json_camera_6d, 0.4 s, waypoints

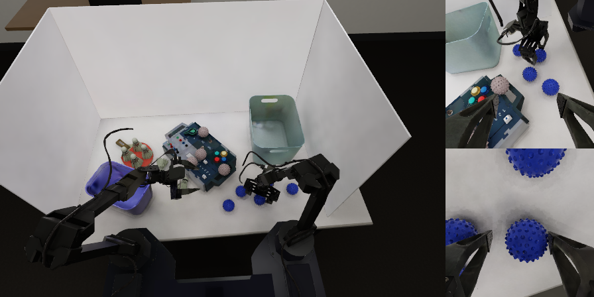R 162 222 1081, -1 53 85, 90 37 -22, 70. L -100 114 893, 84 12 53, 5 96 -29, 70. Camera 1054, 0 -55 -83
{"right": {"position": [0.162, 0.222, 1.081], "rotation": [0.430, -0.761, 0.486, 0.903, 0.368, -0.222], "gripper": 0.070}, "left": {"position": [-0.100, 0.114, 0.893], "rotation": [0.538, -0.270, -0.799, 0.046, 0.955, -0.292], "gripper": 0.070}}

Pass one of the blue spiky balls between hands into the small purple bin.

{"right": {"position": [0.164, 0.234, 1.080], "rotation": [0.431, -0.753, 0.497, 0.902, 0.362, -0.235], "gripper": 0.036}, "left": {"position": [-0.100, 0.114, 0.893], "rotation": [0.538, -0.270, -0.799, 0.046, 0.955, -0.292], "gripper": 0.070}}
